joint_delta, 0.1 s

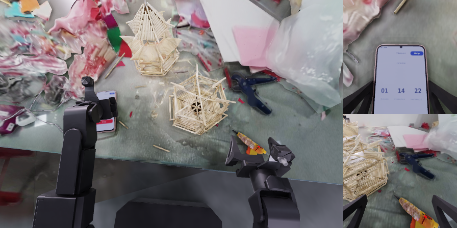R joints 2 6 -3 -114 -6 1 43, 439 -240 109, 93 0 -36, 0 -100 0, 99. L joints 26 -2 1 76 0 8 -67, 568 239 16, 57 9 -81, 16 -99 0, 78. Camera 330 -40 551, 37 5 -93, 6 -100 -3

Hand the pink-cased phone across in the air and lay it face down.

R502502498500497501498500 L500500500500500500500459
